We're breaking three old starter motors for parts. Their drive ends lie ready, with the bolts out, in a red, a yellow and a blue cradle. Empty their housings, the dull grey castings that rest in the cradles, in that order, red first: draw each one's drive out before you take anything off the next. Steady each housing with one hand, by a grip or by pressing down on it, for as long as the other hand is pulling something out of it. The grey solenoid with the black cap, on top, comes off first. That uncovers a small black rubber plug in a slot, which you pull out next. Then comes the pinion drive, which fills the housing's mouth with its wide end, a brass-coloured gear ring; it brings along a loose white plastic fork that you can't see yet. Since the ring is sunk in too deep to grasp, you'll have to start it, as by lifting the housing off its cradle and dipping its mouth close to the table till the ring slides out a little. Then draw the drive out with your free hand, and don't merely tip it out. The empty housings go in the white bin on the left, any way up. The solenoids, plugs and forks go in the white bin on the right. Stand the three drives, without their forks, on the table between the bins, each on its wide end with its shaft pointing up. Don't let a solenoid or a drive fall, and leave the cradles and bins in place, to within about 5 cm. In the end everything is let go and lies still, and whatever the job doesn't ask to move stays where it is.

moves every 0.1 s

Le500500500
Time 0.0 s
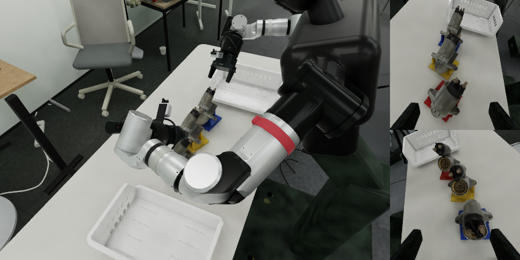C546 R530665485464567435424519562089e615613512 L486662399535567566594478473089e515609319

L500501500499498498500e499500501
L500503501497496495500e499500502
L501504501496495493500e498500503
L502504502495493492500e498500503
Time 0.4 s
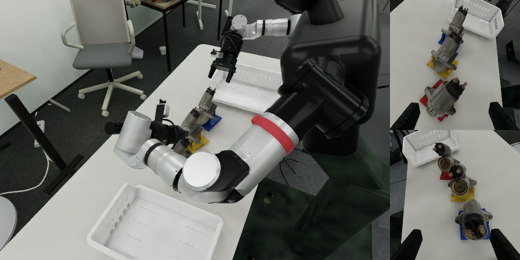C546 R530665485464567435424519562089e615613512 L486663399536567565593469481089e514609320

L502506501494491490500e498500504
L501507502493490489500e497499505
L501508502492489487500e496499507
L501508502491488486500e496499508
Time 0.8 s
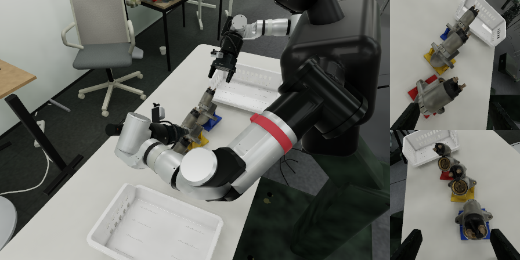C546 R530665485464567435424519562089e615613512 L487666399538567564588452500089e513608322

L501509502489486485500e496499508
L501510502488485484500e495499508
L501510501488484484500e495499508
L500510500487484484500e495498508
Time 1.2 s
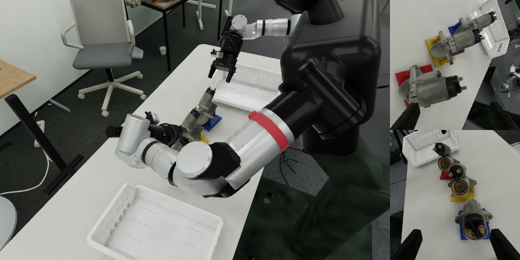C546 R530665485464567435424519562089e615613512 L487670399539569561573436525089e511608325

L499510500487483483500e495498509
L499510500486482483500e495498510
L499511499485482484500e495498509
L498510499485481484500e495497509
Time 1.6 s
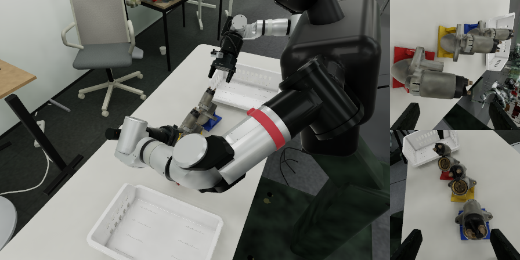C546 R530665485464567435424519562089e615613512 L487675399541571557540429559089e509607329

L497510498484480484500e495497510
L495509497484481485500e495497510
L495508498485481486500e495497510
L495508497485481487500e496496509
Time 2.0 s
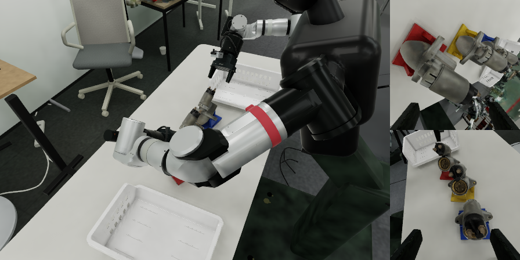C546 R530665485464567435424519562089e615613512 L485679397542574553503441580089e507606332

L494508496485481488500e496496509
L493507496485481489500e496497509
L492506496485481489500e496497509
L492506496487482490500e496497509
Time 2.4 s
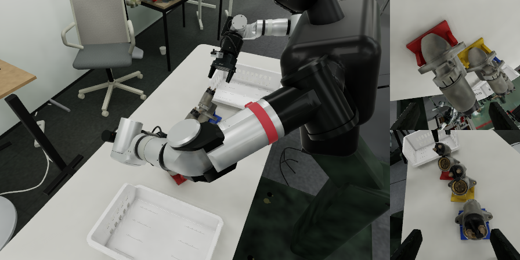C546 R530665485464567435424519562089e615613512 L482681395541577548470461587089e506605335

L493505496488483491500e497496507
L493504495488484493500e497496506
L492503496489486494500e497497506
L492503496491487494500e498497507
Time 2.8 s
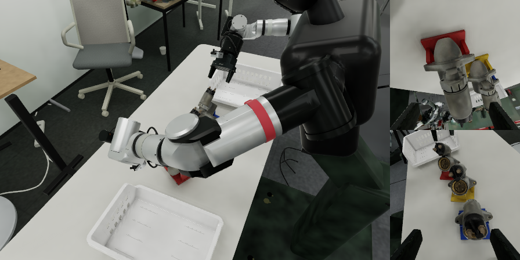C546 R530665485464567435424519562089e615613512 L480683394539580545449478583089e505603338

L494502497492489495500e498498506
L495502497493491496500e498498504
L496501497495492497500e499498503
L497501498496494498500e499498501
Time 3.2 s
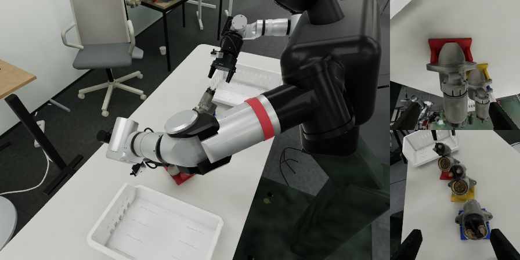C546 R530665485464567435424519562089e615613512 L478684392538582543436490576089e504603340

L497500499498497499500e499499501
Le500499501
hold
hold
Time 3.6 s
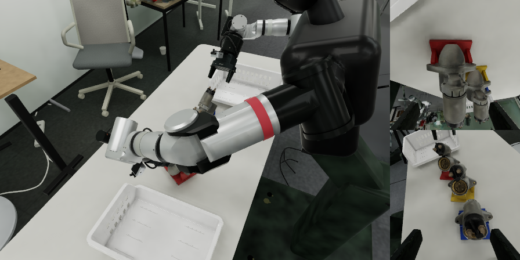C546 R530665485464567435424519562089e615613512 L477684392538582542433492574089e504602340

hold
hold
L503505503500500500483
L505509505500500500483
L506511505500500500491
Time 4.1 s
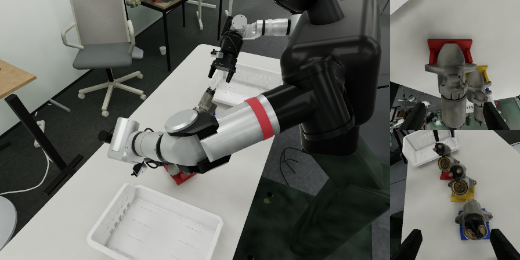C546 R530665485464567435424519562089e615613512 L478686394538582543433492574073e504603341

L506511504
L505510504
L505509504
L504509503
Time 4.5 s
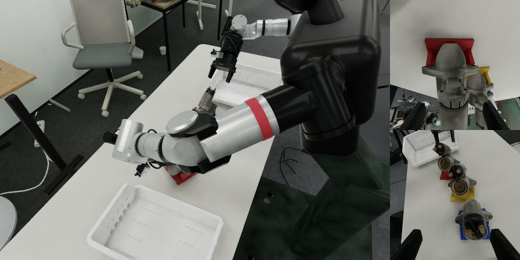C546 R530665485464567435424519562089e615613512 L480689396538582543434492574073e505605342

L503508502
L503507502
L502505502
L502505501
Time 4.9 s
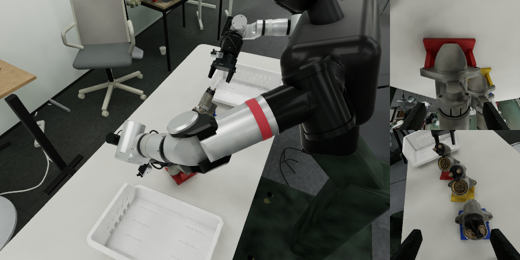C546 R530665485464567435424519562089e615613512 L481691397538582543433492574073e505607343

L501505501
L502505501
L502505501
L502505501
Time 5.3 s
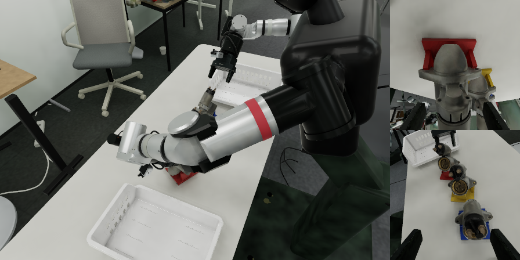C546 R530665485464567435424519562089e615613512 L482693397538582543433492574073e505608344

L502505501
L501504501
L501504501
L502505501
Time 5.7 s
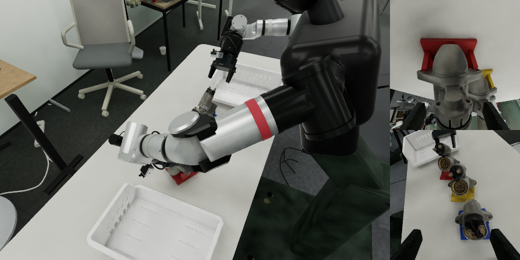C546 R530665485464567435424519562089e615613512 L482694398538582543433492574073e506608345

L502505501
L502505500
L501504501
L501504501
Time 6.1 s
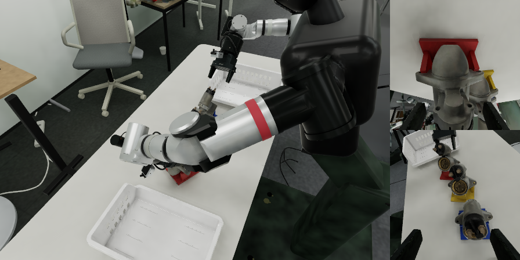C546 R530665485464567435424519562089e615613512 L483695399538582543433492574073e506609345

L501504501
L501503500500501500460
L501502499500501500460
L500501499500500500460
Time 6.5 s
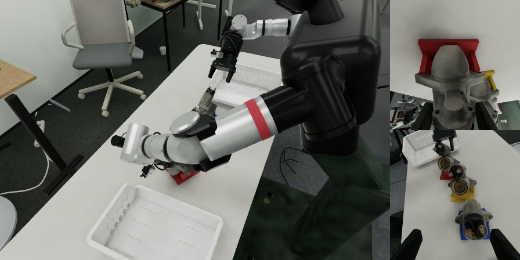C546 R530665485464567435424519562089e615613512 L483696399538582543434492575053e506610346

L500500500500500500460
L500500500500500500460
L500500500500500500460
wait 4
R497501497499500499500e497502499
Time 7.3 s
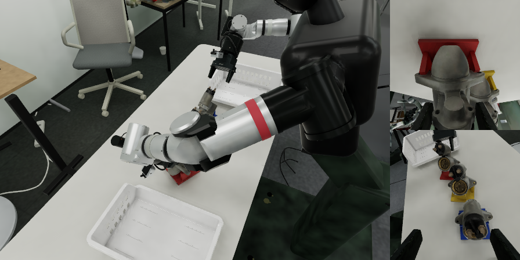C546 R530665485464567435424519562089e615613512 L483696399538582543434492575053e506610346

R490503489498501497500e488507496
R480505477496502493500e477512491
R472504464494502490500e464516486
R465502453494501489500e455516480
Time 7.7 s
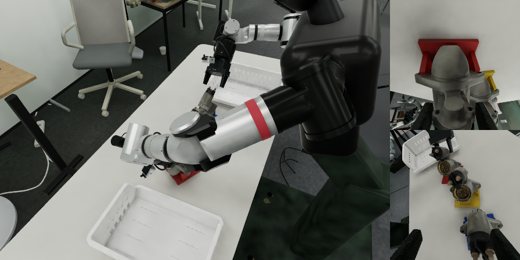C546 R522667475470567433430532564089e604618507 L483696399538582543434492575053e506610346

R461500443495500488500e448514475
R461497438497499486500e444509471
R464493436500499486500e444503468
R469490438502499488500e450499468
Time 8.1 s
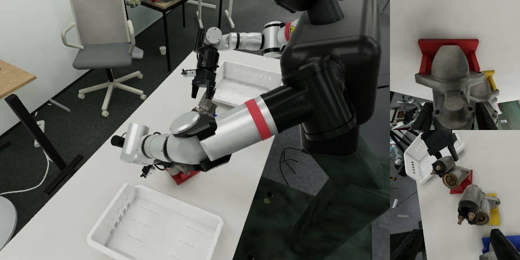C546 R508667452483571432440547564089e584621496 L483696399538582543434492575053e506610346

R477490445503498491500e458496470
R484491457503498493500e468494476
R491494473502499496500e481495484
R496497489e492498493
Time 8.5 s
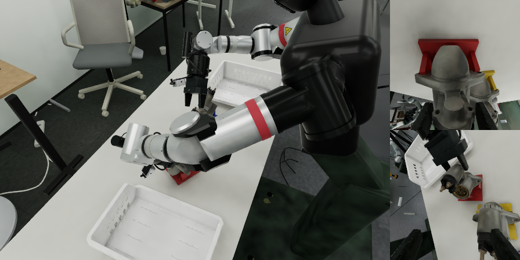C546 R503664437490575434443550565089e572620487 L483696399538582543434492575053e506610346

R500500498
hold
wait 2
R498503496501501499500e497500496
R494511484504504496500e491500488
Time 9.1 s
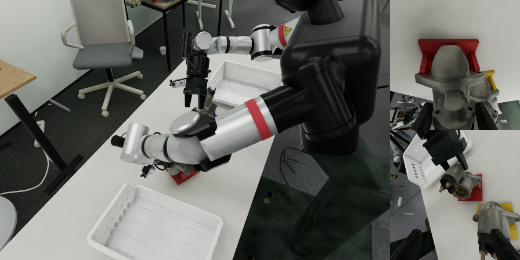C546 R502666436491576436445550567089e571620485 L483696399538582543434492575053e506610346

R488521470507507494500e484500478
R485526457510509494500e480500469
R484526451512510496500e479499463
R485523449512509499500e480498461
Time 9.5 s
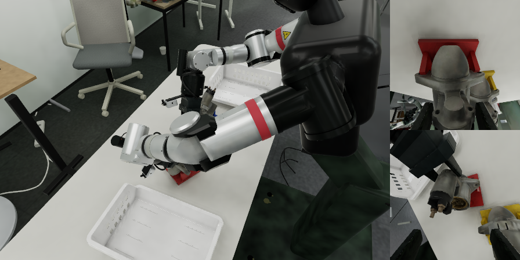C546 R496677421488586451461541582089e565620474 L483696399538582543434492575053e506610346

R486518453510508501500e483497463
R489511461508506502500e487496469
R494505475505503502500e492497480
R498501489e497498492
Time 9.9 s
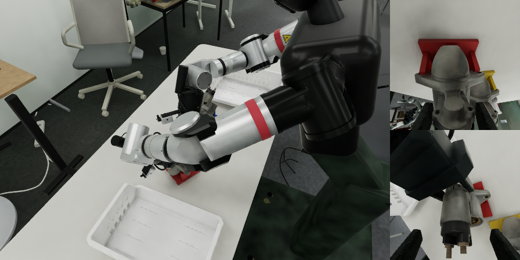C546 R493681408482590460466532588089e560619464 L483696399538582543434492575053e506610346

R499501498
hold
hold
hold
hold
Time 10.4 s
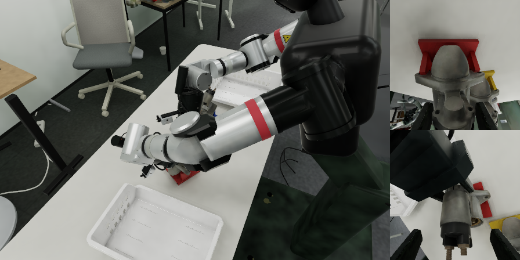C546 R493681408482590461467532589089e560619463 L483696399538582543434492575053e506610346

R498505497500500500477
R496510495500500501477
R496512494500500501487
R497511494
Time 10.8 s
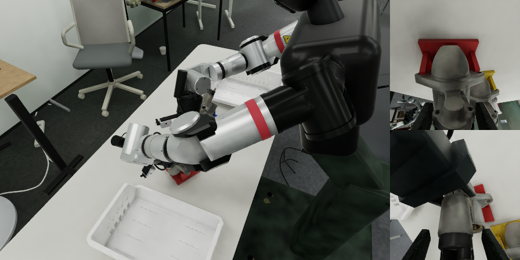C546 R491685406481590461466532589067e560619460 L483696399538582543434492575053e506610346

R497511494e494493494
R498506496e494492499
R498503502
R498503502
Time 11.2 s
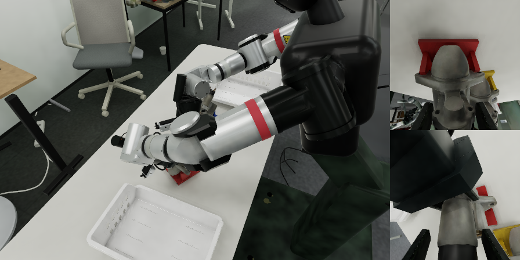C546 R491687404481590461466532589067e558617459 L483696399538582543434492575053e506610346

R500502501500500500460
R500500499500500500460
R500500500500500500460
R500500500500500500460
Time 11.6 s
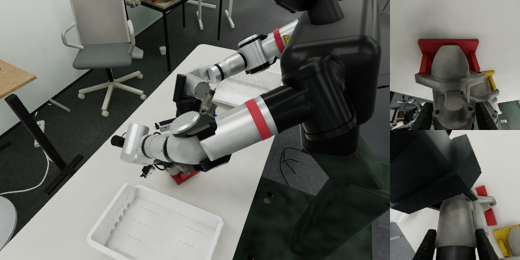C546 R491688404481590461466532589049e558617459 L483696399538582543434492575053e506610346

R500500500500500500460
R500500500500500500460
R503496503
R507491505
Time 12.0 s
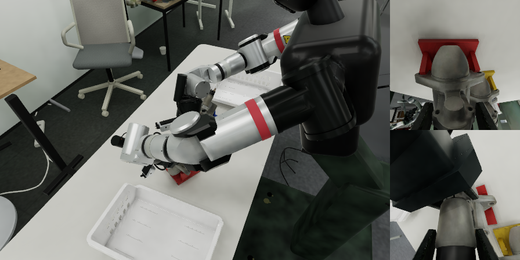C546 R492687405481590461466532589049e559617460 L483696399538582543434492575053e506610346

R505493505
R504492505e498493515
R505488505e498491518
R504485507
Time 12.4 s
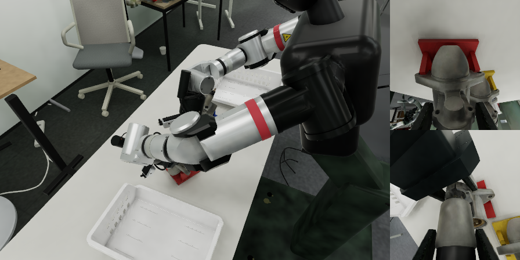C546 R495683407482590461467532589049e559616466 L483696399538582543434492575053e506610346

R503485506
R504486504
R501491503
R499496502
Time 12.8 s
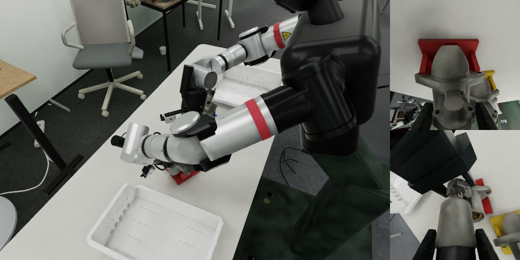C546 R496680408482590461466531589049e559615470 L483696399538582543434492575053e506610346

R498498500
R499498500
R499497500
R498497499
R498498500
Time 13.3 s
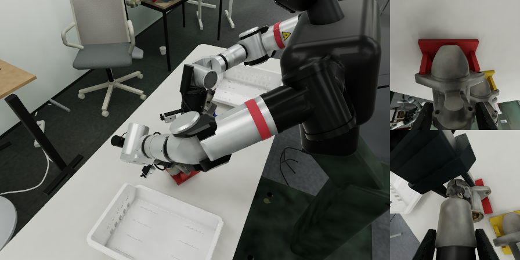C546 R496680408481590461466532589049e560615470 L483696399538582543434492575053e506610346

hold
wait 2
R499495501498501500490e501500502
R495484506494503501490e505502509
R490471516491507502490e511505518
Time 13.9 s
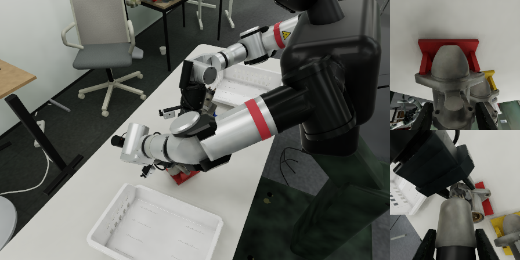C546 R495676408480588458467535588049e560615472 L483696399538582543434492575053e506610346

R486459529488511503490e516507525
R485452541487513505490e521507530
R486451551489513507490e523506531
R490455553492512508490e523505528
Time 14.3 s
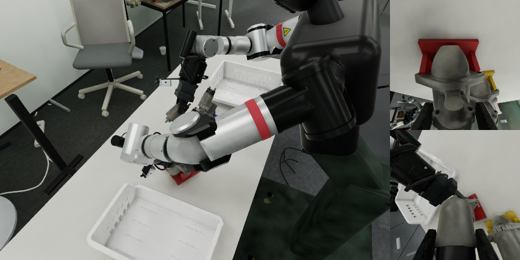C546 R488657423467578448478547585049e567617483 L483696399538582543434492575053e506610346

R495464546495510506490e520504522
R498479531497507504490e513502513
R500492513499503502490e506502506
R501500503
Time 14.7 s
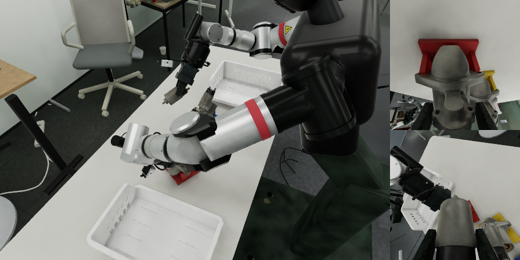C546 R486646436456573448483550585049e572618489 L483696399538582543434492575053e506610346

hold
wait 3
R500501503499501500490e502502500
R500503509497502501490e507507501
R501507517495504503490e516514501
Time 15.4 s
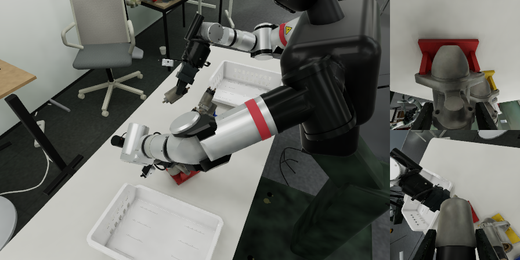C546 R486647438454571447484552584049e575621489 L483696399538582543434492575053e506610346

R503511528494507504490e525521501
R507517540494509505490e533525500
R512523552494512506490e541527499
R520530565495515506490e549528497
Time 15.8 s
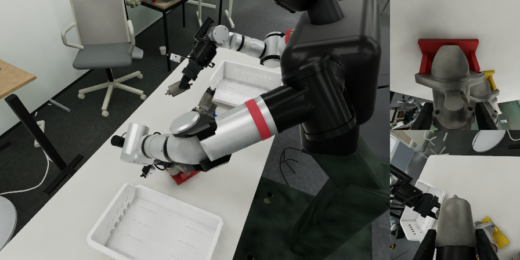C546 R489654457441562449490557581049e589630489 L483696399538582543434492575053e506610346

R531536577498518506490e556526494
R543541586502520504490e561523492
R558544590506521502490e563518489
R571543592509521500490e564512486
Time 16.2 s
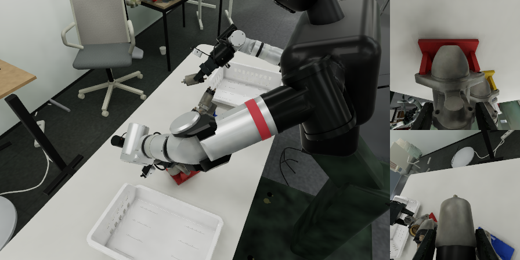C546 R507669493425560471509552585049e612638486 L483696399538582543434492575053e506610346

R583541589511521497490e563506485
R591535583513519495490e560500484
R593527572515517493490e554496483
R589519561514515492490e547493484
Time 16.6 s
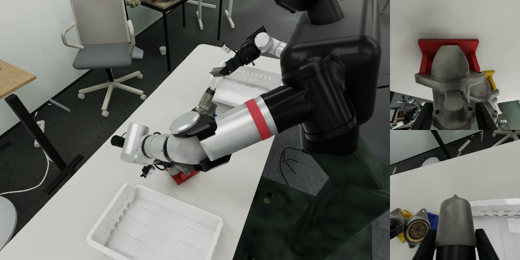C546 R541681527426567504534532588049e634638481 L483696399538582543434492575053e506610346

R577512546512511493490e538492486
R560507533509507494490e528492490
R536503518505504496490e517495494
R514500506502502498490e507498497
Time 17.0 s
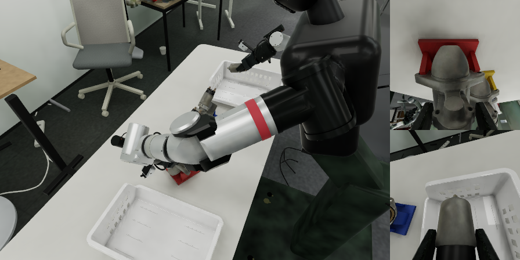C546 R561683539432571518544520588049e645636478 L483696399538582543434492575053e506610346

R502499500
hold
hold
hold
R498505501e499500502
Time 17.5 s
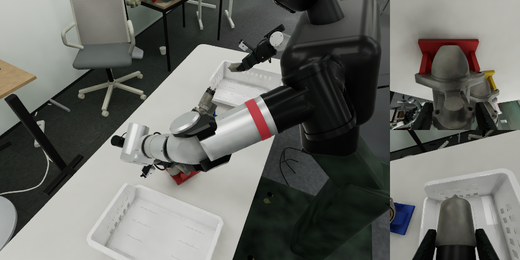C546 R562683539432571519545519588049e645636478 L483696399538582543434492575053e506610346

R495519505499502499490e495500506
R491535510500505496490e489500512
R491547513501506494490e485499516
R493552515504505493490e482498519
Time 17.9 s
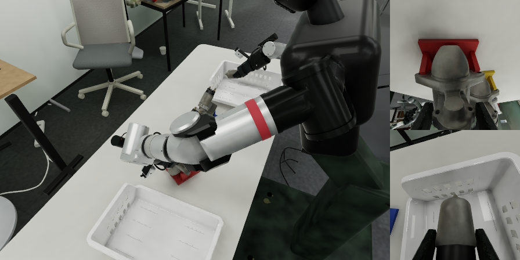C546 R559696543437574524551517584049e641636481 L483696399538582543434492575053e506610346

R500550517506504491490e481498519
R505542517507502491490e483497517
R506530516507500493490e486497514
R505517511505500495490e491497509
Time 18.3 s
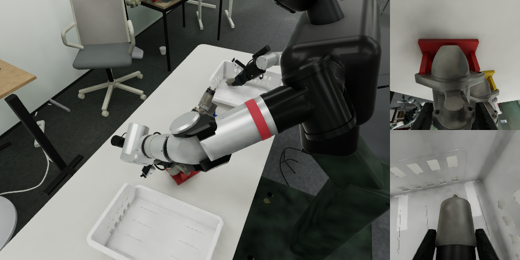C546 R561715549447578534556502583049e635635487 L483696399538582543434492575053e506610346

R501506506503500498490e496498505
R499500502
hold
hold
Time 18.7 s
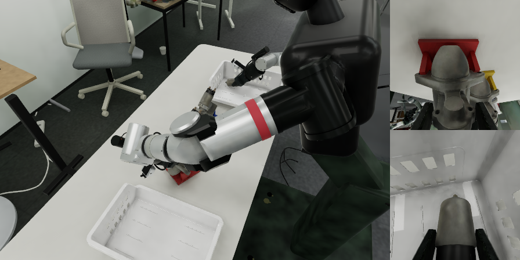C546 R561715550448578535556501583049e634634488 L483696399538582543434492575053e506610346

hold
hold
R501500501500499499516
R500500501500500500516
R500500501500500500514
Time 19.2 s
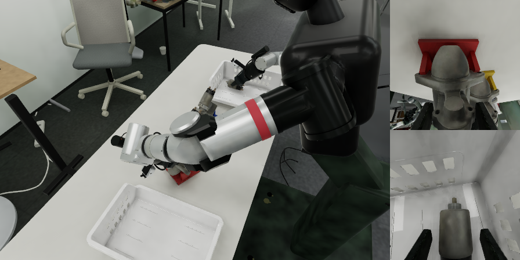C546 R561715551447577535556500583063e634634489 L483696399538582543434492575053e506610346

R502502498
R502503498
R502503498
R501502499
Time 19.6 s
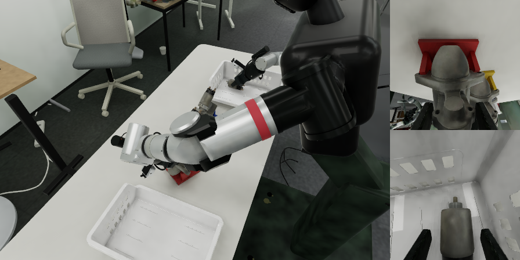C546 R561715551448578535556500583064e634634489 L483696399538582543434492575053e506610346

R501495498500500500484
R503489497500500500484
R504486498500500500491
R505486499
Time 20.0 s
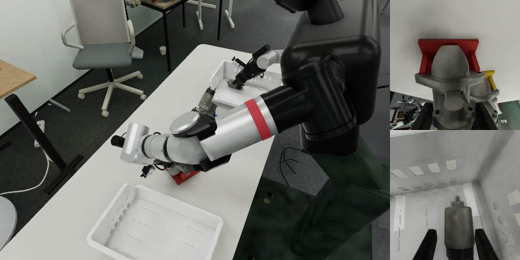C546 R562711549448578535556501583049e637634488 L483696399538582543434492575053e506610346

R505485499
R505486500
R503492500
R502497501
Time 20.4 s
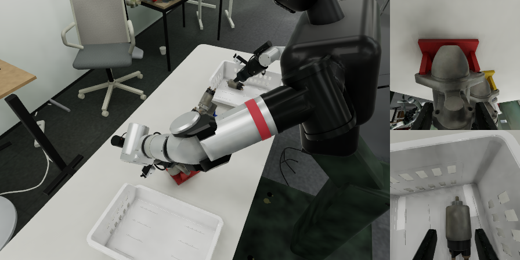C546 R563707549448578535556500583049e640633487 L483696399538582543434492575053e506610346

R501499501
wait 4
R477490494501495503500e494501503
R422462474504483510500e479504508
R363423443509469519500e460506513
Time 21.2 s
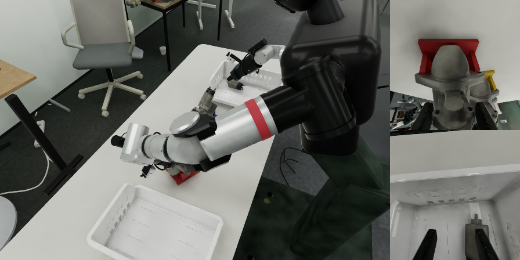C546 R544697541436572528541501591049e635633489 L483696399538582543434492575053e506610346

R401440457507478514500e469504509
R402424441508476516500e464502510
R393399411512467520500e455499512
R419416433510476518500e465499509
